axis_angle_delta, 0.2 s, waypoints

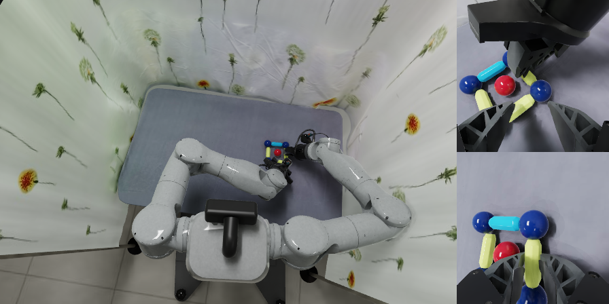R 393 -249 22, 23 45 -86, 3 -89 -46, 19. L 332 -220 51, 55 -31 -77, -61 -78 -12, 40. Camera -5 8 1216, 31 1 -95, 7 -100 1

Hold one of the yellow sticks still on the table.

right position: 0.0 0.0 0.0; rotation: -0.10 0.80 0.59 0.1; gripper: 0.6
left position: 0.4 1.6 0.7; rotation: -0.30 0.80 0.52 9.5; gripper: 3.0
